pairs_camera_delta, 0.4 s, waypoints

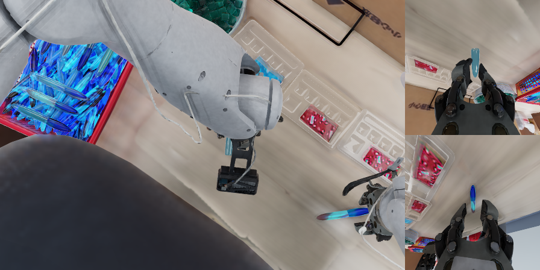R 312 148 906, 0 18 98, 14 97 -18, 33. L 54 -4 908, 0 18 98, -99 -10 2, 13. Camera 972, 0 -17 -98

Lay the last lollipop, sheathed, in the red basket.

R: position x=-1 y=+5 z=+41 rotation rx=+0.1 ry=+0.0 rz=+0.0 grip=+1 | L: position x=-1 y=+1 z=+0 rotation rx=+0.0 ry=-0.1 rz=+0.1 grip=-13
